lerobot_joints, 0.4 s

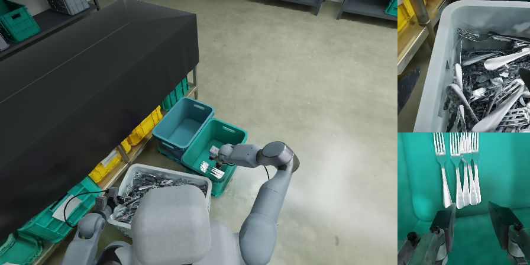R joints 32 56 -106 80 87 -32 -1, 581 -218 220, 30 7 -95, 76 -62 19, 37. L joints 105 -45 -56 -125 -44 36 7, 413 337 361, 77 -20 -61, -26 -97 -1, 101. Camera -107 -56 1471, 62 -4 -79, -10 -99 -3
{"right_j1.pos": 31.7, "right_j2.pos": 56.1, "right_j3.pos": -106.1, "right_j4.pos": 79.7, "right_j5.pos": 86.5, "right_j6.pos": -31.5, "right_j7.pos": -1.3, "right_grip.pos": 36, "left_j1.pos": 105.4, "left_j2.pos": -45.2, "left_j3.pos": -56.1, "left_j4.pos": -125.4, "left_j5.pos": -44.3, "left_j6.pos": 35.8, "left_j7.pos": 6.8, "left_grip.pos": 100}

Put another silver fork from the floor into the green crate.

{"right_j1.pos": 44.9, "right_j2.pos": 40.4, "right_j3.pos": -109.8, "right_j4.pos": 102.3, "right_j5.pos": 97.4, "right_j6.pos": -32.9, "right_j7.pos": 9.0, "right_grip.pos": 38, "left_j1.pos": 105.4, "left_j2.pos": -45.2, "left_j3.pos": -56.1, "left_j4.pos": -125.4, "left_j5.pos": -44.3, "left_j6.pos": 35.8, "left_j7.pos": 6.8, "left_grip.pos": 100}
